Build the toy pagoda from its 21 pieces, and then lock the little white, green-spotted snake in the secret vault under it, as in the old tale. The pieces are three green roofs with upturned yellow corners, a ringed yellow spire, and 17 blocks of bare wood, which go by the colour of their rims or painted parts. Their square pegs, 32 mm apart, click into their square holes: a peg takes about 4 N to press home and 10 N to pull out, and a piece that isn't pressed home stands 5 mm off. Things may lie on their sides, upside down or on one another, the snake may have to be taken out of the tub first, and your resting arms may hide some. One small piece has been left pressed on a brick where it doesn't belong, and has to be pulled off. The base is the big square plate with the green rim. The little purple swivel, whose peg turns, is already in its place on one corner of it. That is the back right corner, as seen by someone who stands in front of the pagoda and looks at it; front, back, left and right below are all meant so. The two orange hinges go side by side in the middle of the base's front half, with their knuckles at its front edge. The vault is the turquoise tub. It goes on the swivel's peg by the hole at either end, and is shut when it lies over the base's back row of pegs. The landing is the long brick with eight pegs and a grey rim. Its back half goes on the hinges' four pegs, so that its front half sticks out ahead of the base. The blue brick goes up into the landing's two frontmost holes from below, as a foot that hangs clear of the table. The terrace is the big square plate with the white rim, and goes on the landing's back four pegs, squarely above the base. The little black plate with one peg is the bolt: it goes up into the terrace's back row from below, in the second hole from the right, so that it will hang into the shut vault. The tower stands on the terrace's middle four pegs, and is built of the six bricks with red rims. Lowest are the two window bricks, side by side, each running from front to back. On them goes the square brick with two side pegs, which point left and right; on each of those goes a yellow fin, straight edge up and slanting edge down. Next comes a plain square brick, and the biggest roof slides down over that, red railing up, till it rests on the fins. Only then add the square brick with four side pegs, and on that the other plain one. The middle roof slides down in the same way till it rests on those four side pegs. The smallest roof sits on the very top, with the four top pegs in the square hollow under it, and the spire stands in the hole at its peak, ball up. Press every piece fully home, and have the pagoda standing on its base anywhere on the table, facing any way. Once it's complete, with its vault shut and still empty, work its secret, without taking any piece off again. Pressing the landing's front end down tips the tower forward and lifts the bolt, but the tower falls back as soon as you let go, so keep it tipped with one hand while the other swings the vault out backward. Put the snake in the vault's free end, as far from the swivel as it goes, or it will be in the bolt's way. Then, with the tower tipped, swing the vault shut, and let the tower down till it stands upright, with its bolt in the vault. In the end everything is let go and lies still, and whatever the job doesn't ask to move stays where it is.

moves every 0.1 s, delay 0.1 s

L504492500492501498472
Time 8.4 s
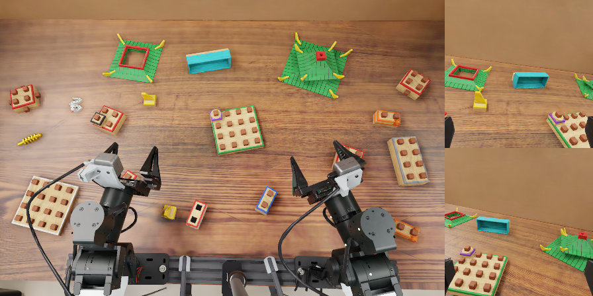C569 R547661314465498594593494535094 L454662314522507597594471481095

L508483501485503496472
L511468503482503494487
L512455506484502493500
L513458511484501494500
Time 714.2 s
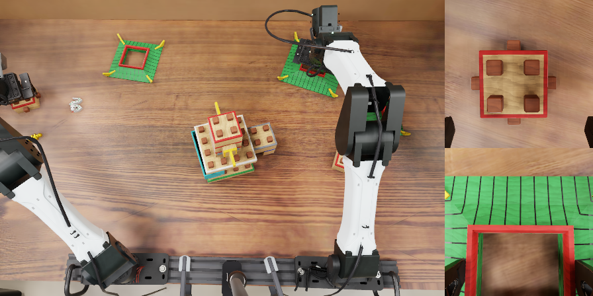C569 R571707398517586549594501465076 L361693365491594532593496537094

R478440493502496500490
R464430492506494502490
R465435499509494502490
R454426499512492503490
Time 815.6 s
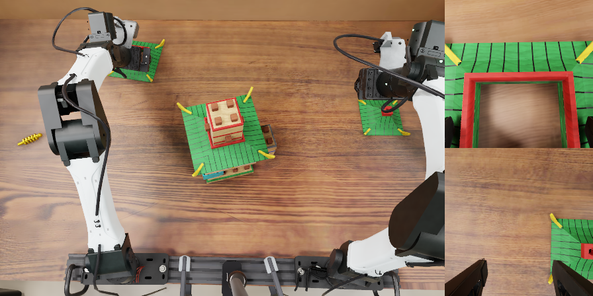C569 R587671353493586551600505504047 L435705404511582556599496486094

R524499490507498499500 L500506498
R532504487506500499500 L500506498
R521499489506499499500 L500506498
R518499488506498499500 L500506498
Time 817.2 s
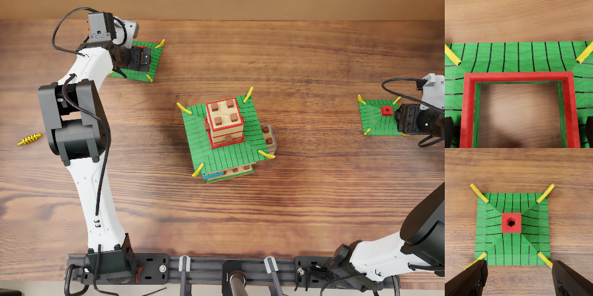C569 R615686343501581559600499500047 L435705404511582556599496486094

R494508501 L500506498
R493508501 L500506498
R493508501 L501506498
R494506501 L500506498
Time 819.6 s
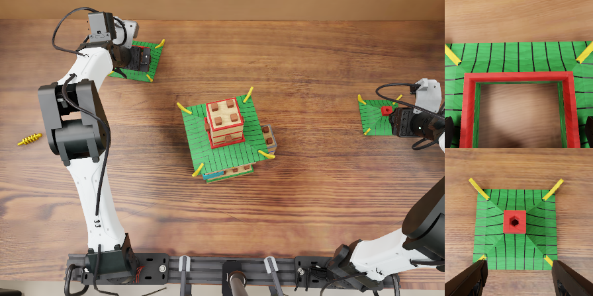C569 R614691343499581559600500501046 L435705404511582556599496486094

R500496500 L500506498
R500496500 L500506498
R500495500 L500506498
R500495501 L501506498
R500496501 L500506498
R500497500 L500506498
R500497500 L501506498
R500497500 L500506498
R500497500 L500506498
R500497500 L500506498
R500498500 L500506498
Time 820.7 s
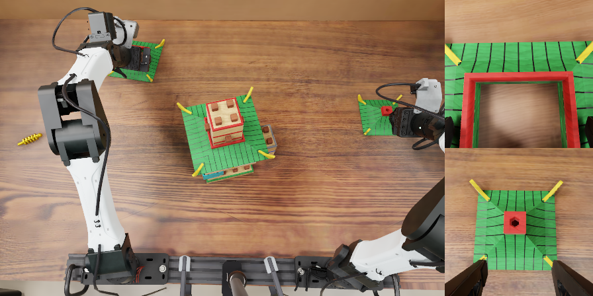C569 R614690344500580560600500501046 L435705404511582556599496486094

L501506498
L500506498
L500506498
L500506498
L500506498
L500506498
L500506498
L500506498
L501506498
L501506498
L500506498
L500506498
L500506498
L500504499
L501502500499499500500
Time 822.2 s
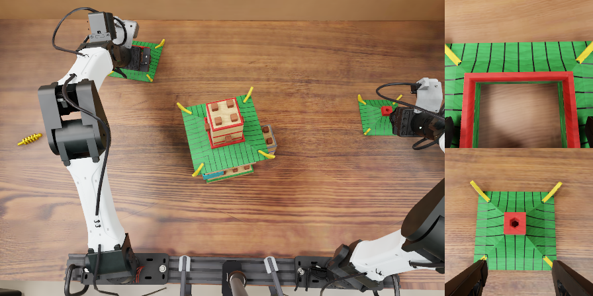C569 R614690344500580560600500501046 L435705404511582556599496486094

L501502500
L500502499
L500502498
L500502498
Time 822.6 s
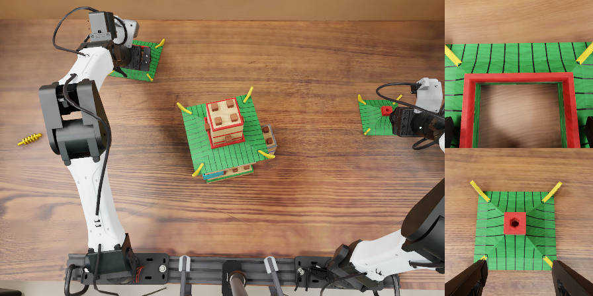C569 R614690344500580560600500501046 L435705405511582556599497486094

L500502498
L500502498
L500502498
L500502498
L500502498
L500502498
L500502498
L500502498
L500502498
L500502498
L500502498
L500502498
L500502498
L500502498
L500502498
L500502499
L500502499
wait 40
L500499500
L500496500
L500494501501500499500
L500492502
L500492502
L500492502
L500492502
L500492502
L500492502
L500493502
L500492502
L500493502
L500492502
L500492502
L500492502
L500492502
L500492502
L499492502
L499493502
L499493502
L499493502
L499493502
L499493502
L499493502
L499493502
L499493502
L499493502
L499493502
L499492502
L499492502
L499493502
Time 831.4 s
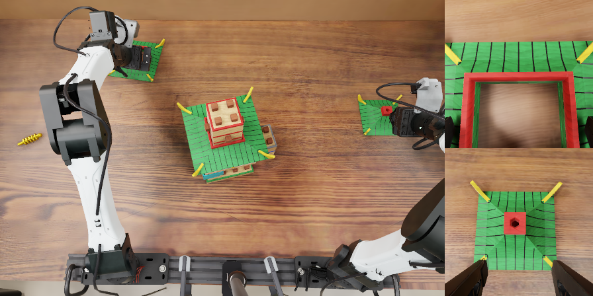C569 R614690344500580560600500501046 L435705404510583555599497487094

L499493502
L499493502
L500493502
L499493502
L499493502
L500493502
L500493502
L499493502
L499494502
L499493502
L499494502
L500494502
L499493502
L499493502
L499493502
L499493502
L500493502
L500494502
L501491504503500499500
L502489506503499498500
L502489506503499498500
L501489505503499498500
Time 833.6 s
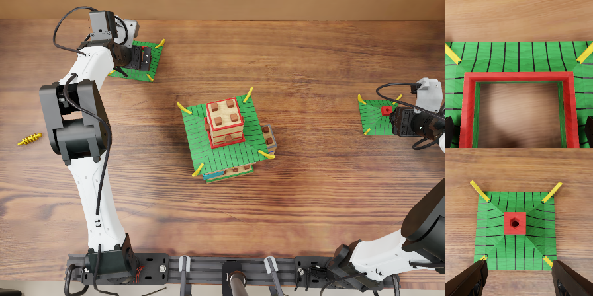C569 R614690344500580560600500501046 L435705404510583555599496488094

L500489505503500499500
L500489505503501499500
L500489506503501500500
L501489506504501500500
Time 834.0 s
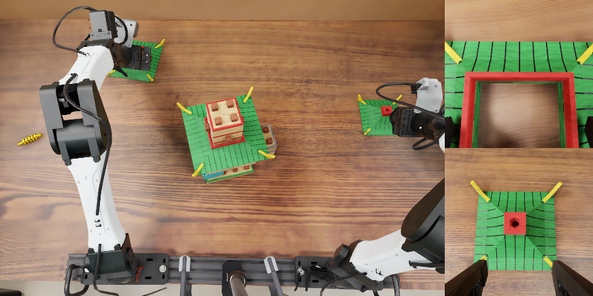C569 R614690344500580560600500501046 L435705404510583555599495489094

L501489506504501500500
L500490506504501500500
L500490506504501500500
L500490506504501500500
L501490506504501500500
L500490506504501500500
L500490505503501500500
L500490505503501500500
L501490506504501500500
L501490506504501500500
L500490505503501500500
L501491505503501500500
L500490505503501500500
L500490505503501500500
L500490505503501500500
L501490505503501500500
L501490505503501500500
L500491505503501500500
L500491505503501500500
L501491505503501500500
L501490505503501500500
L500490505503501500500
L500491505503501500500
L500491505503501500500
L501490505503501500500
L500491505503501500500
L500491505503500500500
L500491505503500500500
L500491505503501500500
L500491505503501500500
L500491505503501500500
L500491505503501500500
L500491505503501500500
L500491505503501500500
L501491505503501500500
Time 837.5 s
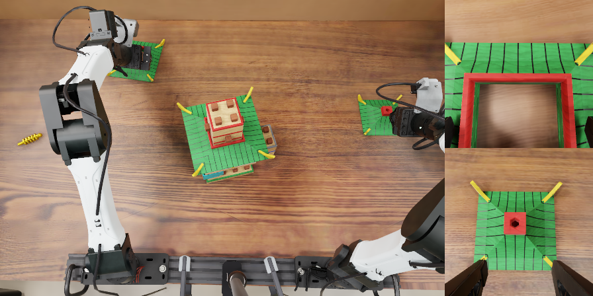C569 R614690344500580560600500501046 L435704404511583555599495488094

L500492504
L500494503
L500495502
L500495502
L500495502
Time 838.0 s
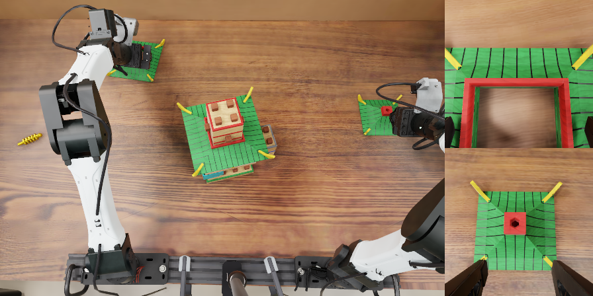C569 R614690344500580560600500501046 L436704405512582556599494488094

L500495502
L500495502
L499495502502500501460
L499495503502500501460
L500496502501500501460
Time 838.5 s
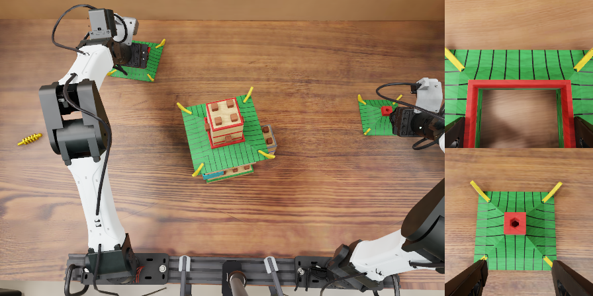C569 R614690344500580560600500501046 L436703405511582556599495488076

L499496501501500501460
L499496501501500501460
L499496501
L499496501
L499496501
L499496501
L499496501
L499496501
L499496501
L499496501
L499496501
L499496501
L499496501
L499496501
L499497501
L499496501
L499497501
L499497501
L499497501
L499497501
L499497501
L499497501
L499497501
L500497501
L500482501
L500468500
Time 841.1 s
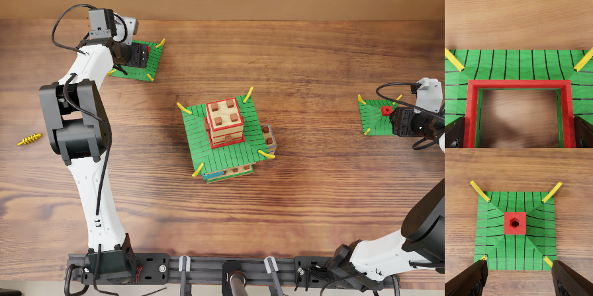C569 R614690344500580560600500501046 L436703406511582556599495488076

L500447494
L500430488
L501418479505500500490
L501416472506500501490
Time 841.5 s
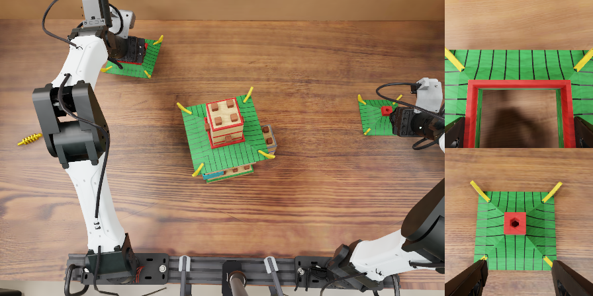C569 R614690344500580560600500501046 L436691402511584553599494488076

L503426461504500500490
L505443451
L505460445497500499490
L505467443496500499490
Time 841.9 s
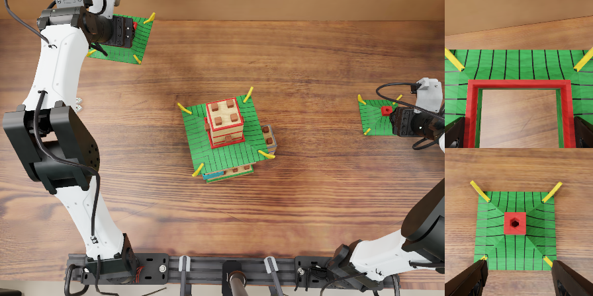C569 R614690344500580560600500501046 L437662391510579560599496487076

L505469440496500499490
L504469438497500499490
L507469438498502499490
L511472439498503499490
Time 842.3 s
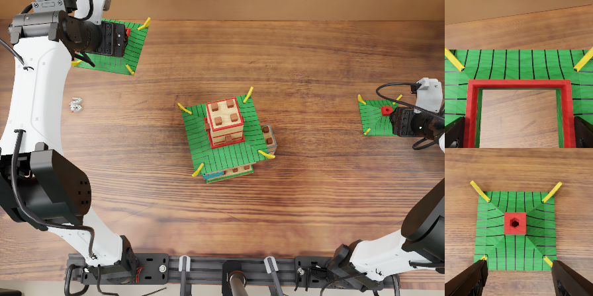C569 R614690344500580560600500501046 L438647372510580560599497487076

L526472451501510500490
L539471461503516500490
L549471468504522501490
L556470471504526501490
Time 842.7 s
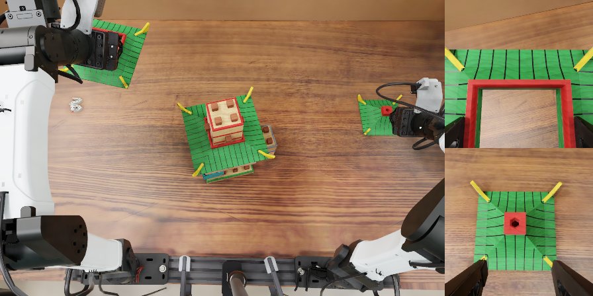C569 R614690344500580560600500501046 L444632356513577563598500479076

L555463471507527501490
L553457468510527501490
L550456462511527501490
L549457458511527501490
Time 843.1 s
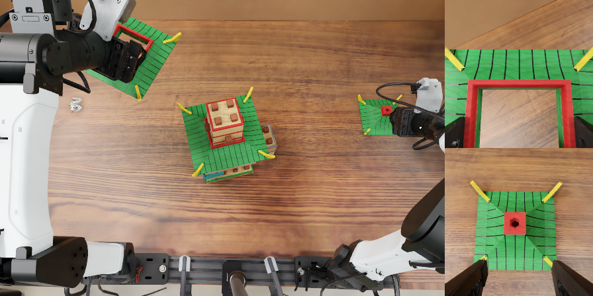C569 R614690344500580560600500501046 L459619345527573563589506455076

L546461455511527501490
L544464453511527501490
L536472456509524501490
L530477461507521501490
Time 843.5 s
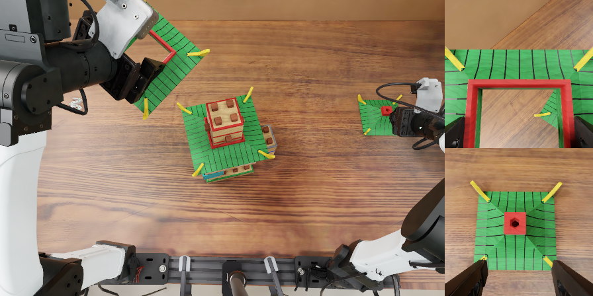C569 R614690344500580560600500501046 L471605329542564564574515435076

L526482464506519500490
L520491477503515500490
L526499479499517502490
L534505479497520504490
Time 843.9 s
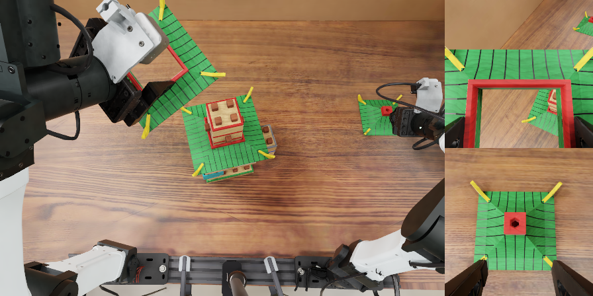C569 R614690344500580560600500501046 L477597317552559562562523425076

L538519492492519505490
L535532508488514507490
L533542519484511508490
L525536517487507507490
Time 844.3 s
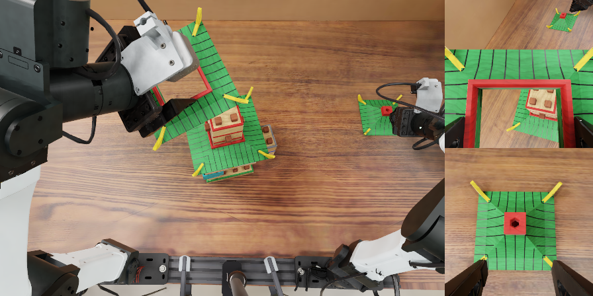C569 R614690344500580560600500501046 L487600313558565549547522415076

L523534513488506507490
L523534510489506508490
L527540511487507510490
L522537511488505509490
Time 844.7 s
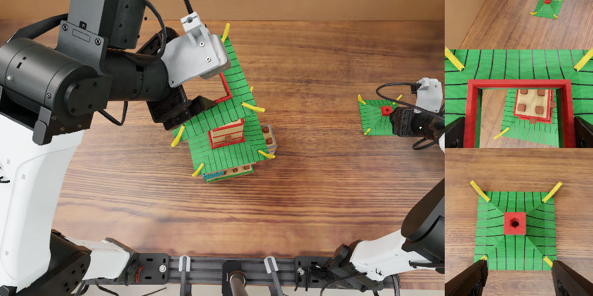C569 R614690344500580560600500501046 L494609316556574538539517409076

L521538509489505509490
L520536506490505509490
L520536504490505509490
L518536505490504508490
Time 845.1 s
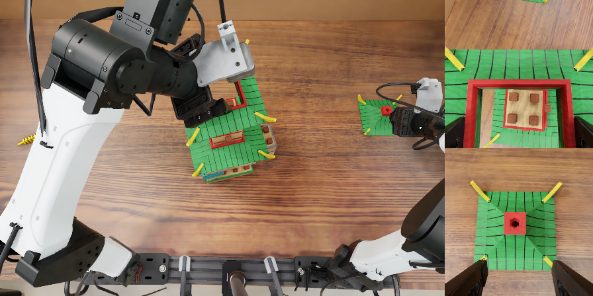C569 R614690344500580560600500501046 L501618318551581528532512406076

L513528504492503506490
L508526502494502505490
L506526501494502504490
L505529500494501504490
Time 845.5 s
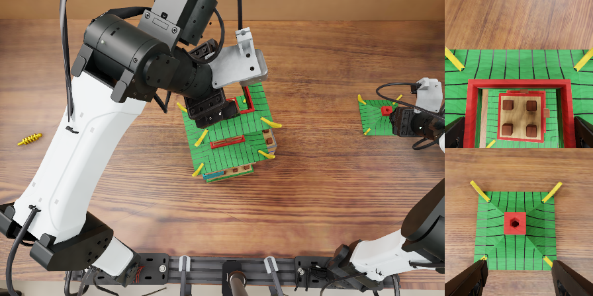C569 R614690344500580560600500501046 L504623319548584524529511405076

L503529498494501503490
L502526497494501503490
L501521494495501502490
L501518494496501502490
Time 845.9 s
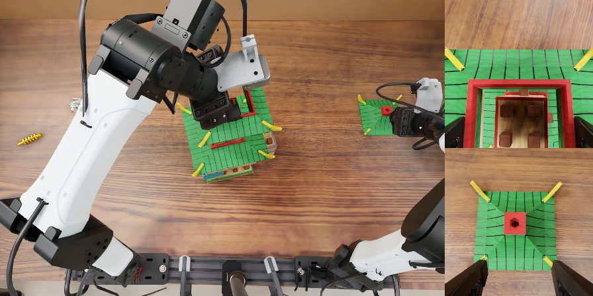C569 R614690344500580560600500501046 L505629321547586522529509405076

L501518494496501502490
L501516494496501502490
L501514494496501502490
L500512494496501502490
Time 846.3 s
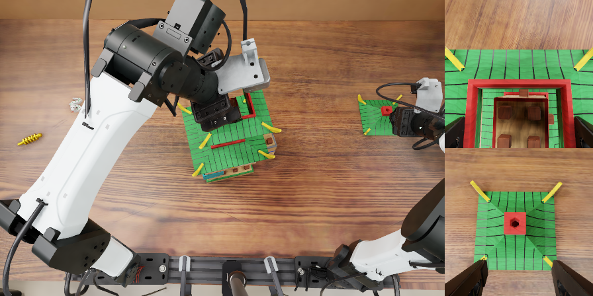C569 R614690344500580560600500501046 L505631321547586522529509405076

L500511494496501501490
L500511494496501501490
L500512494496501501490
L501512494496501501490
L501512494496501502490
L501512495496501502490
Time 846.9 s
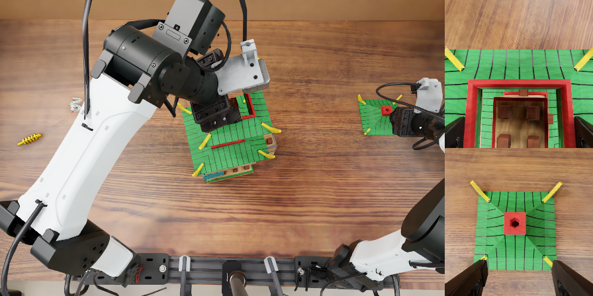C569 R614690344500580560600500501046 L505631320547586523529510405076

L501512495496501502490
L501512495496501501490
L501511495496501501490
L501512494496501502490
L500512494495501502490
L500512494495501502490
L501512494495501501490
L501512494495501501490
L500512494495501502490
L500512494495501502490
L501512494495501501490
L501511494495501501490
L500512494495501502490
L501512494495501501490
L500511494495501501490
L500512494495501501490
L501512494495501501490
L500512494495501502490
L500512494495501502490
L501511494495501501490
L501511494495501501490
L501512494495501501490
L501512494495501501490
L500512494495501501490
L500512494495501501490
L500512494495501502490
L500512494495501502490
L501512494495501501490
L500511495495501501490
L500511494495501501490
L501512494495501501490
L501512494495501501490
L500512494495501501490
L500512494495501501490
L500512494495501501490
L501512494495501501490
L500512494495501501490
L501509495496501501490
L501508495496501501490
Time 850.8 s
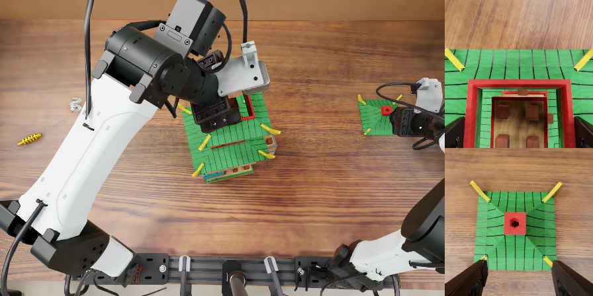C569 R614690344500580560600500501046 L505631320546586522528509405076

L501508495496501501490
L501508496496501501490
L500511497497501501490
L500513497
L499516498
L498515498
L497514498498500500490
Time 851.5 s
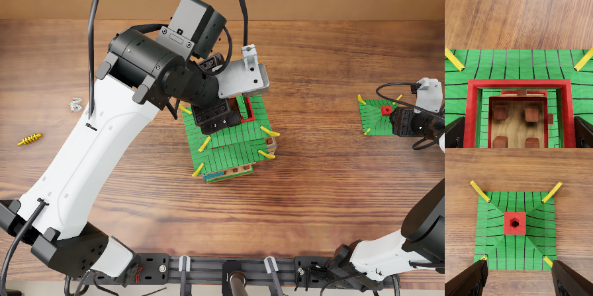C569 R614690344500580560600500501046 L505634320546586521528509404076

L498511497
L498508496
L498507497
L499507498
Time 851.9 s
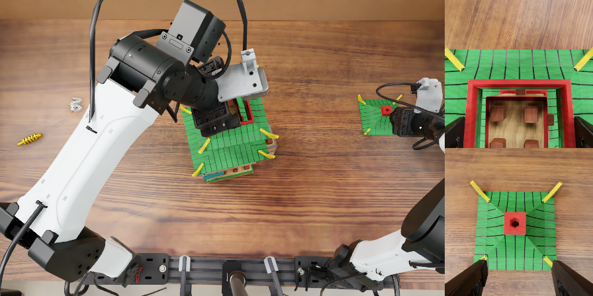C569 R614690344500580560600500501046 L505635320546586522528510404076

L499507498
L499507498
L499507498
L499507498
L499507498
L499506499
L500503499
